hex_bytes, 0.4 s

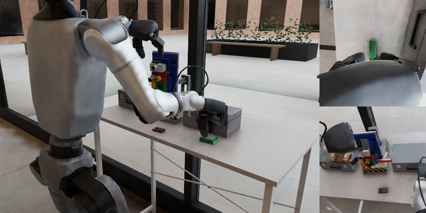R 157 346 820, 0 100 1, 58 -1 82, 27, tips -25 70 128, -26 105 125, -56 47 56. L -28 118 971, 28 92 28, 84 -9 -53, 67, tips 15 38 127, 14 116 132, 44 34 51. Camera 381, 0 30 95, 100 0 0

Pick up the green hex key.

8068027F47EA7F6802C0C800800800800800800800800800800800800800800800401800800800800800800800800800
